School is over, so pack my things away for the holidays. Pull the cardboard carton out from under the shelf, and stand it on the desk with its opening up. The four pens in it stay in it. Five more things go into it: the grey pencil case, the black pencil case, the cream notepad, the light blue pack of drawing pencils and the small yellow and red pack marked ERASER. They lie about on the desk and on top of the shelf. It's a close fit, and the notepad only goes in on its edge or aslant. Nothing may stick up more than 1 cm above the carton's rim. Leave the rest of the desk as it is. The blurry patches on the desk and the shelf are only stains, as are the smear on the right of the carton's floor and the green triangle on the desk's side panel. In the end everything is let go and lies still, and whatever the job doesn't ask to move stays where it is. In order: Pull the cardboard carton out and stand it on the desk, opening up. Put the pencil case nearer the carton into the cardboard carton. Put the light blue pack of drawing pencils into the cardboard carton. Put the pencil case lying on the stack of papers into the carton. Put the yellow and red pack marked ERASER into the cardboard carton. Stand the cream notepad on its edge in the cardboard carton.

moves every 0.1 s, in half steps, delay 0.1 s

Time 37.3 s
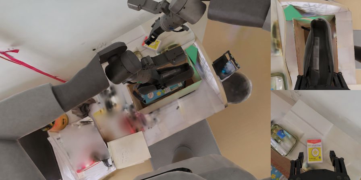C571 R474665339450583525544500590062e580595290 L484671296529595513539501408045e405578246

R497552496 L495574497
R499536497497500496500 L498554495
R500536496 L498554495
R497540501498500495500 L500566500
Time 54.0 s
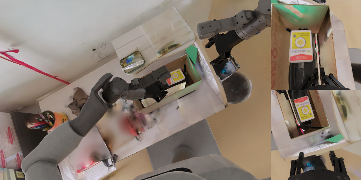C571 R528669313452588493486500599061e614589263 L487692288558581512540485410009e394629223

hold
hold
hold
hold
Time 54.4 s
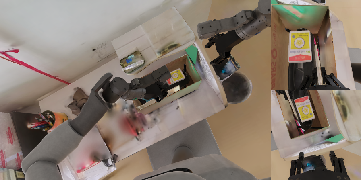C571 R528669313452588493486500599061e614589263 L487692288558581512540485409010e394628224

L496466498
L492430498
L481402498503500499510
L475396492503500499510
L468414487502498501524
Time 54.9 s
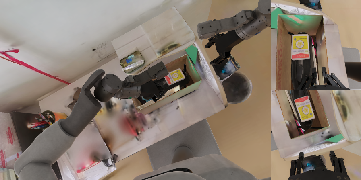C571 R528669313452588493486500599061e614589263 L485680286558581511539485409013e391625224

L468432484502498501519
L467448482500500500529e468454478
L467454482500500500520e467450475
L462458482504500502528
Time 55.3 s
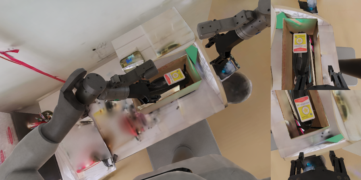C571 R528669313452588493486500599061e614589263 L479664282558580511540484410049e385616219

L466458479502500501519
L481474489500500500511
L494492499
hold
